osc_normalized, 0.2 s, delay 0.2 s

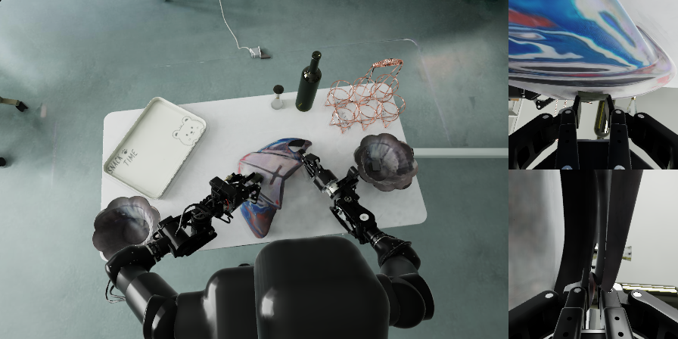R 479 -149 66, 86 47 -20, 19 6 98, 10. L 386 30 102, 59 -66 -46, 66 72 -19, 33. Camera 74 49 1166, 31 -1 -95, -8 -100 -1

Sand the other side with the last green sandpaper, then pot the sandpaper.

[0.000, 0.000, 0.003, 0.000, 0.000, 0.000, 1.00, 0.023, 0.040, -0.015, -0.035, 0.002, 0.022, 1.00]
